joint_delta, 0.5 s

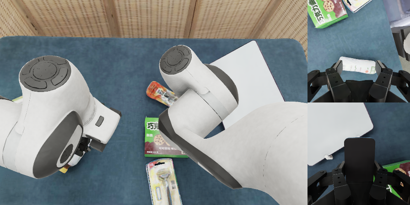R joints -6 -2 28 -144 -30 136 101, 439 -145 169, 11 -35 -93, -96 19 -18, 50. L joints -11 -41 -6 -163 -3 120 50, 289 165 251, -3 3 -100, -95 32 4, 64. Camera 147 -8 863, 38 3 -92, 8 -100 1

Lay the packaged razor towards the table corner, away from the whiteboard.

R476622441614222423522460 L306596416423422690578478
